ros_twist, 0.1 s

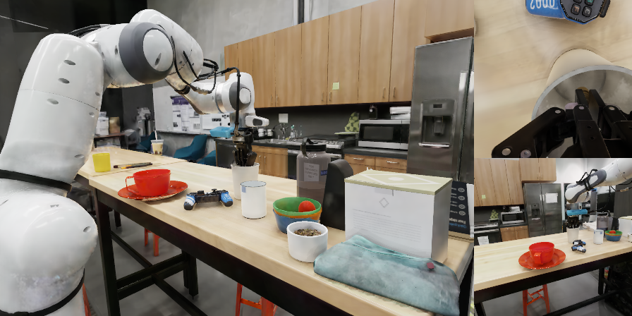R 659 4 82, 0 -1 -100, 52 86 -1, 11. Camera -180 -476 294, 84 51 -15, 51 -86 -4

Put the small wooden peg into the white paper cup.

twist: {linear: {x: 0.000, y: 0.000, z: 0.000}, angular: {x: 0.00, y: 0.00, z: 0.00}}
gripper: {position: 0.000}
